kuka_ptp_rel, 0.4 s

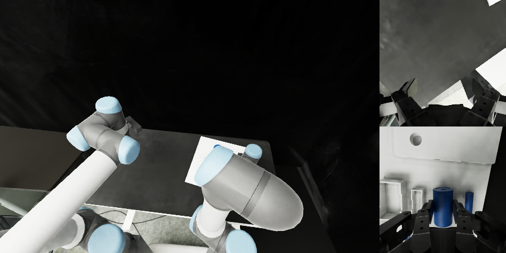R joints -216 -90 140 -141 -90 -25, 364 -346 39, 0 0 -100, -19 -98 0, 30. L joints -204 -117 115 -90 -89 18, 336 247 307, 3 0 -100, -68 -74 -2, 85. Camera -127 -43 964, 70 1 -71, 3 -100 3

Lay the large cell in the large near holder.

R: PTP_REL {A1 0.06, A2 -4.41, A3 -1.99, A4 6.38, A5 -0.01, A6 0.08}
R: GRIP(0.0)
